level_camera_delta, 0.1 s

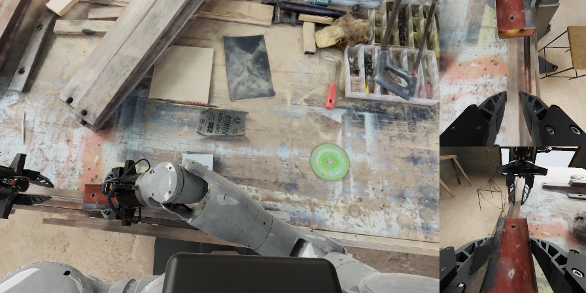R -277 736 93, -80 59 -2, -2 0 100, 63. L -444 760 108, 37 93 -4, -10 0 -99, 21. Camera 824, 0 96 29, 100 0 0

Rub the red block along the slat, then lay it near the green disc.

R498502500500500499484 L500500500500500500485
